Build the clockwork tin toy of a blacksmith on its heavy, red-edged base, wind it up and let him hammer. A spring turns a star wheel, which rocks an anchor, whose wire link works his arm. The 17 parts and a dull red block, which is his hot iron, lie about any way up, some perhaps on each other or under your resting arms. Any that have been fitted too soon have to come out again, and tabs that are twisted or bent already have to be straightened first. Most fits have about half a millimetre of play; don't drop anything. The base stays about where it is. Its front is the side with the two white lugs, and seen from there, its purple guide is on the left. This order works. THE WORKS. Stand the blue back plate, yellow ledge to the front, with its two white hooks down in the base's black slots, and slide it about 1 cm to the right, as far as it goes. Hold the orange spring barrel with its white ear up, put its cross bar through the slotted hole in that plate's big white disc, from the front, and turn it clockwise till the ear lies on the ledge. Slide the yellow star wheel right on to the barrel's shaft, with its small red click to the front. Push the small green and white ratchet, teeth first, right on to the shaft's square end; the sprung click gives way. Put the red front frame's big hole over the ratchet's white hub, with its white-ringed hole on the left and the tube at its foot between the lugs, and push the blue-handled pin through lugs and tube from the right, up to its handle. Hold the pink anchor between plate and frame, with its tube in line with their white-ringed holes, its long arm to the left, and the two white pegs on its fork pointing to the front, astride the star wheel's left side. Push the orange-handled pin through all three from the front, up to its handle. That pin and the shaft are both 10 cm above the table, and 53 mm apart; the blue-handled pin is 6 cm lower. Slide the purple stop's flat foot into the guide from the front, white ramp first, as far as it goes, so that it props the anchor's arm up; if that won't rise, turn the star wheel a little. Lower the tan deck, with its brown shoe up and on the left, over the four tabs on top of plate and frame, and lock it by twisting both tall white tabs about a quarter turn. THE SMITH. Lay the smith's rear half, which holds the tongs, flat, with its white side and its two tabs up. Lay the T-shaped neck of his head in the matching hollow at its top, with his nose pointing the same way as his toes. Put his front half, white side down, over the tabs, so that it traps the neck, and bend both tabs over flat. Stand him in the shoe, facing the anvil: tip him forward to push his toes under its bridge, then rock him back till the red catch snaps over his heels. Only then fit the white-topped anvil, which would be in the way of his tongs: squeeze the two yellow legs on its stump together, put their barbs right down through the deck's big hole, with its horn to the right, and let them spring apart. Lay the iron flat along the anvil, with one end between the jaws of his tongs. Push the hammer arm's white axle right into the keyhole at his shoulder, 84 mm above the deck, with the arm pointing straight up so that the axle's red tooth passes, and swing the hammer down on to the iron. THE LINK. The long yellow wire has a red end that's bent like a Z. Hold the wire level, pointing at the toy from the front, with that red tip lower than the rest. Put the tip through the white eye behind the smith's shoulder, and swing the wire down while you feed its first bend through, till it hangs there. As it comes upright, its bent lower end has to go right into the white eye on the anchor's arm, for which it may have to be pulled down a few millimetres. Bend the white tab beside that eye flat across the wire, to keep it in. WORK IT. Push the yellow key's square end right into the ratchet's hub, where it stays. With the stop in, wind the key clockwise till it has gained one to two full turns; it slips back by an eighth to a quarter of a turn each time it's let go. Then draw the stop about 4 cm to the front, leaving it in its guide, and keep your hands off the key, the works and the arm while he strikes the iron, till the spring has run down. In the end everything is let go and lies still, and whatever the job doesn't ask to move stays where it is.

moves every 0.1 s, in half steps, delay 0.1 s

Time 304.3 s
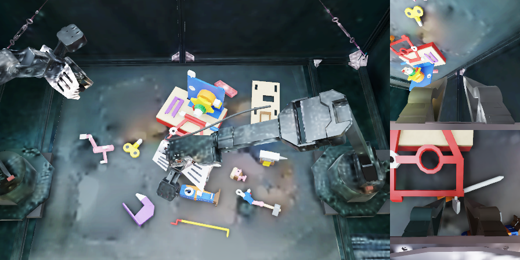C563 R500736344509598520589501454029 L437684381547580536435504576025

R499498499500500500494
R499500499500498500494
R499500499500498500494
R497498500500500500494
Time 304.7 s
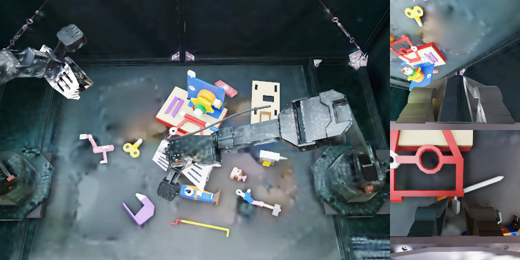C563 R500736344510598520589501454020 L437684381547580536435504576025

R500498500500500500494
R499500499500500500494
R497500500499500501494
R497500500499500501495
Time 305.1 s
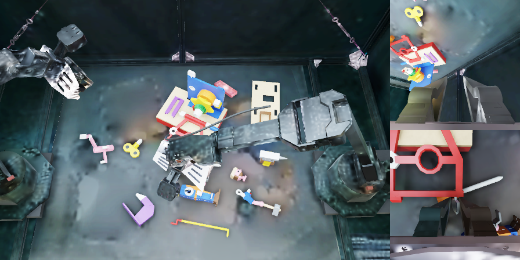C563 R500736344510597520589500454013 L437684381547580536435504576025

R500498500500500500495
R499498499500500500495
hold
hold
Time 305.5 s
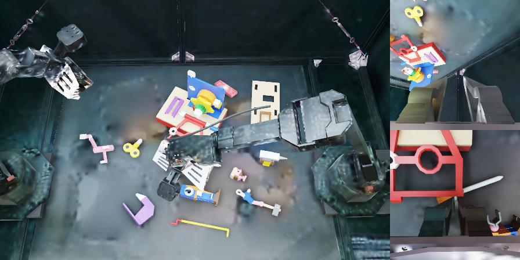C563 R500736343510598520589500454004 L437684381547580536435504576025

hold
R499500501501500501507
hold
hold
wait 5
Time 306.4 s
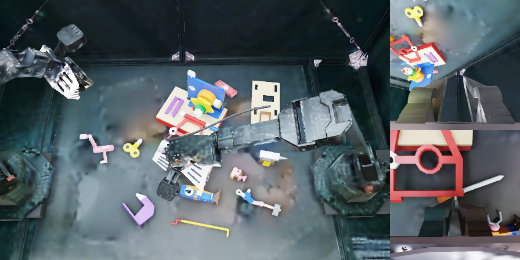C563 R499736343509598520588501453004 L437684381547580536435504576025

hold
R503478500494500503500
R503456500489500506500
R501436501484498507500
R504428504484500510500
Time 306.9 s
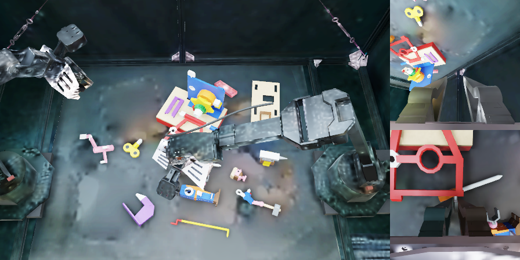C563 R499733343508598517589500454004 L437684381547580536435504576025

R506428511484502510500
R507428516483502511500
R513430524484502510500
R514432528484502510500
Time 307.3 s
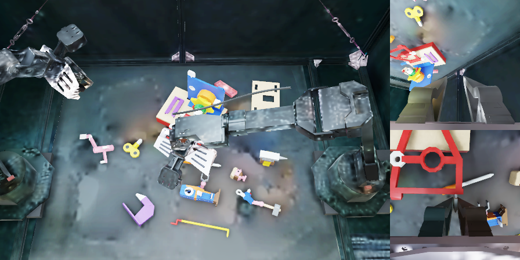C563 R500723344503600507589501455004 L437684381547580536435504576025

R518436533484502510500
R521440538484504510500
R525444543483504508500
R527448547483504508500
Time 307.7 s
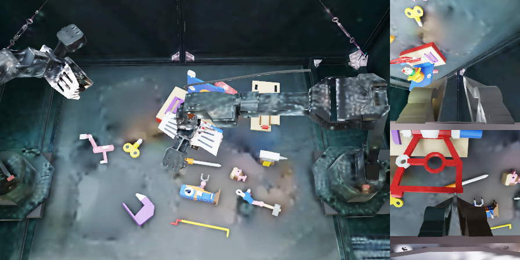C563 R502713348498600498590501456004 L437684381547580536435504576025

R528454551483504508500
R531458554484504510500
R532466558486504508500
R532470561484506507500
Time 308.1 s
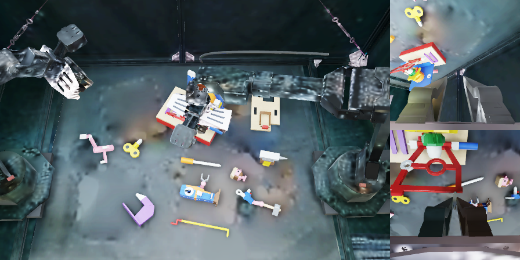C563 R505706354493599489590502456004 L437684381547580536435504576025

R532478561484506507500
R532484561486506506500
R524490547490504504500
R522496540491504503500
